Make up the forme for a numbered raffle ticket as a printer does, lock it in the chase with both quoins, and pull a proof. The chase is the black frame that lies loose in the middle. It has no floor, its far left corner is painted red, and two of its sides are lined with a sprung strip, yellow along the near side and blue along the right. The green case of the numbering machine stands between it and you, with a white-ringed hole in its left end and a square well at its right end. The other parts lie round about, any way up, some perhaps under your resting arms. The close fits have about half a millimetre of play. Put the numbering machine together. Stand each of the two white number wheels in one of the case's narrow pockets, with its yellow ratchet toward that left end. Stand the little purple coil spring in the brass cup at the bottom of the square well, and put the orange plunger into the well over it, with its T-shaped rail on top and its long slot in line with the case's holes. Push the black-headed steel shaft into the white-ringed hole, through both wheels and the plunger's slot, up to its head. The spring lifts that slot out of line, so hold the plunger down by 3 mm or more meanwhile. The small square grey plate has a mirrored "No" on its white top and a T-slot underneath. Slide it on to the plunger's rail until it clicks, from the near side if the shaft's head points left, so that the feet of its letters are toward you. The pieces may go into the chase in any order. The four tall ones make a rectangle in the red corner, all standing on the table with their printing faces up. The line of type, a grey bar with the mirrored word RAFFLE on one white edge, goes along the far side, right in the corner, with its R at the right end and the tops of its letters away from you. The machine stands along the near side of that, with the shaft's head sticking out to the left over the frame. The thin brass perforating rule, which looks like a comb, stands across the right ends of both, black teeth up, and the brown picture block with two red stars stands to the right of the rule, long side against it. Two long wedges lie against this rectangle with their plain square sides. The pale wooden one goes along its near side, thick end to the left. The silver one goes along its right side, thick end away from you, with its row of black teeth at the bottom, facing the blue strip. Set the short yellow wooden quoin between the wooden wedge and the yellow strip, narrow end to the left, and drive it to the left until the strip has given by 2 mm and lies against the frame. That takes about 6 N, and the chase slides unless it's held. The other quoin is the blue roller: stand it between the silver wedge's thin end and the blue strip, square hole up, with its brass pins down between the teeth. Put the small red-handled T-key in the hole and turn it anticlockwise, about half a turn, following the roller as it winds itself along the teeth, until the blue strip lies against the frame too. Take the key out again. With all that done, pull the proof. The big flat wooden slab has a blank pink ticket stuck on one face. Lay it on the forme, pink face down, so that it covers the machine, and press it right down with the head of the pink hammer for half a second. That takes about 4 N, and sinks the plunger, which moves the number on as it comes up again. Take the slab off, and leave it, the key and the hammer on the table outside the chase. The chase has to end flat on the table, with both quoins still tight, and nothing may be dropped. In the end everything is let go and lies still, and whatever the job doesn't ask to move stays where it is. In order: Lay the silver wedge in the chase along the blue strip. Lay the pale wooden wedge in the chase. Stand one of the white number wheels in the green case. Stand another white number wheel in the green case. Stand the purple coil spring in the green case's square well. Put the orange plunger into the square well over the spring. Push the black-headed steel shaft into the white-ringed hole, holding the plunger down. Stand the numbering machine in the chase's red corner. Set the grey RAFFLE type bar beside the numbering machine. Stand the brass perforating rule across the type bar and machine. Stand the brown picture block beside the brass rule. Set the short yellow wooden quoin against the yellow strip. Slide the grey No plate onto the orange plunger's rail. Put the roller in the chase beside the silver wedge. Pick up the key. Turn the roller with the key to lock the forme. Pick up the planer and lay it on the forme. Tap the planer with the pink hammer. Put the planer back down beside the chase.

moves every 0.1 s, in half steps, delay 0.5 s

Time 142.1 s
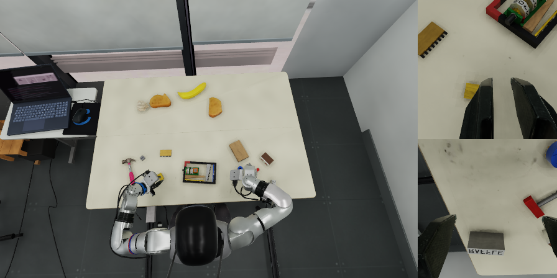C570 R553757291521598496511502599081e567698261 L443757294554570547564502423017e417719229

R563498488500506478500
R555498492499506480500
R549498493501504482500
R540496495501504486500
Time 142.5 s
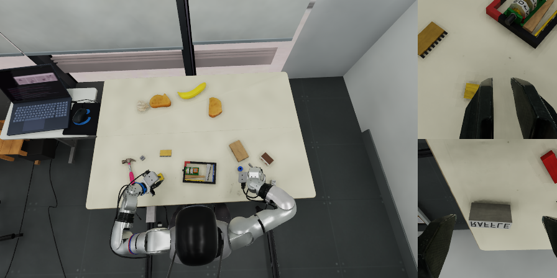C570 R566758287536593493511503599081e568695259 L443757294554570547564502423017e417719229

R530502496503504490500
R526506498503506492500
R524510498503506492500
R520512497501506492500
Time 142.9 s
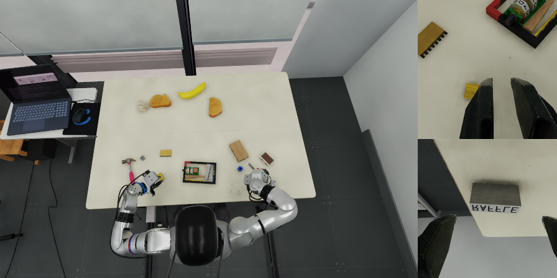C570 R573758286545589491512504599081e569695258 L443757294554570547564502423017e417719229

R520512495501506492500
R518506497502504494500
R518500499502504494500
R516498499502504494500
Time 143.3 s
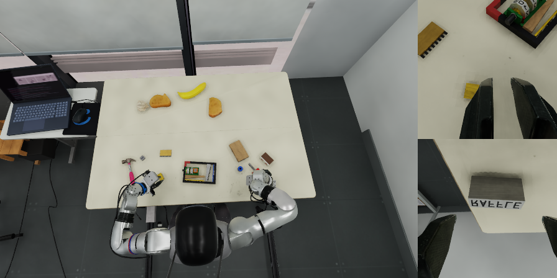C570 R575759286547588491512503599081e569696257 L443757294554570547564502423017e417719229

R516496499502504494500
R516496499502504496500
R516496497502504496500
R514496499
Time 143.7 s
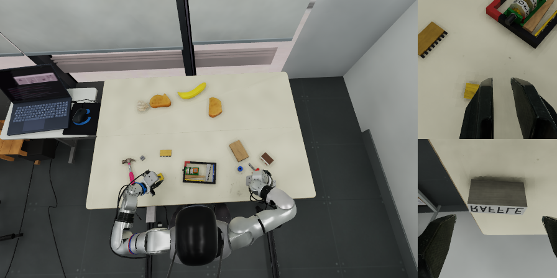C570 R575761285547588491513503599081e568697258 L443757294554570547564502423017e417719229

R508496499
R504498500
hold
hold
